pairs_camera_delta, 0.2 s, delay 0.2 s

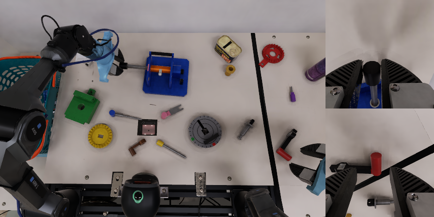R 427 157 597, -11 3 99, -65 76 -10, 47. L -159 -162 715, 27 6 96, 10 -99 4, 24. Camera 685, -1 -29 -96

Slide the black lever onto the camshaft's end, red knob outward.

R: position x=+0 y=+0 z=+0 rotation rx=+0.0 ry=-0.1 rz=+0.1 grip=+1 | L: position x=+14 y=+0 z=-1 rotation rx=+1.0 ry=+0.2 rz=+0.2 grip=-24
